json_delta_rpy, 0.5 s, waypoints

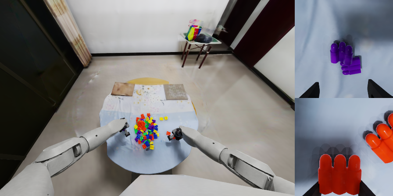R 429 -235 33, 7 0 -100, 92 39 6, 40. L 494 305 96, 14 20 -97, -57 82 9, 52. Base. Camera 160 58 1059, 60 0 -80, 0 -100 0

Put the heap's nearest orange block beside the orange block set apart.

{"right": {"position": {"x": -0.1, "y": 1.7, "z": -11.1}, "grip": 0.39}, "left": {"grip": 0.59}}
